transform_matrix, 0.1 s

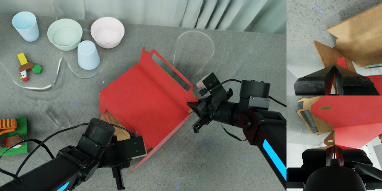R 445 -195 165, 46 59 -66, -67 72 18, 3. L 315 -32 85, 13 -65 -75, 98 19 1, 0. Camera 168 6 853, 40 -9 -91, -2 -100 8
right matrix: -0.580 -0.671 0.462 0.445 -0.361 0.720 0.593 -0.195 -0.730 0.177 -0.660 0.165; gripper: 0.003
left matrix: -0.136 0.982 0.134 0.315 0.734 0.191 -0.652 -0.032 -0.665 0.010 -0.747 0.085; gripper: 0.000

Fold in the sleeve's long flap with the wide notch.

right matrix: -0.580 -0.671 0.461 0.445 -0.361 0.720 0.593 -0.195 -0.730 0.178 -0.660 0.165; gripper: 0.000
left matrix: -0.160 0.978 0.134 0.339 0.750 0.208 -0.628 -0.026 -0.642 0.000 -0.767 0.073
